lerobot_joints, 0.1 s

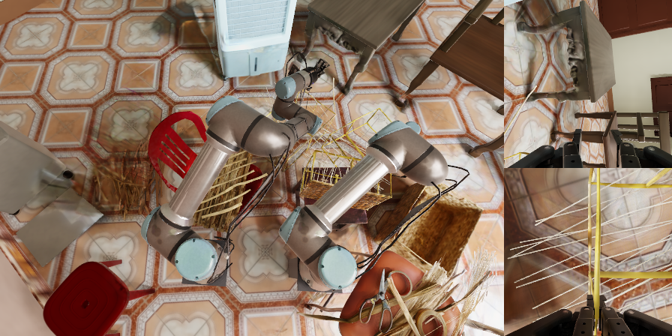R joints 44 -18 70 -147 -89 11, 628 -662 190, 7 -5 -100, 84 55 3, 7. L joints 57 -28 68 -201 -99 99, 850 -242 581, 69 -65 -33, 17 -29 94, 37. Camera -22 58 1471, 38 0 -93, 6 -100 2
{"right_j1.pos": 44.1, "right_j2.pos": -17.7, "right_j3.pos": 70.5, "right_j4.pos": -147.3, "right_j5.pos": -89.4, "right_j6.pos": 11.1, "right_grip.pos": 8, "left_j1.pos": 56.7, "left_j2.pos": -27.8, "left_j3.pos": 67.9, "left_j4.pos": -200.6, "left_j5.pos": -99.0, "left_j6.pos": 98.9, "left_grip.pos": 42}

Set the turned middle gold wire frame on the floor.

{"right_j1.pos": 44.1, "right_j2.pos": -17.7, "right_j3.pos": 70.5, "right_j4.pos": -147.3, "right_j5.pos": -89.4, "right_j6.pos": 11.1, "right_grip.pos": 0, "left_j1.pos": 57.4, "left_j2.pos": -22.3, "left_j3.pos": 61.4, "left_j4.pos": -180.7, "left_j5.pos": -98.0, "left_j6.pos": 99.3, "left_grip.pos": 42}
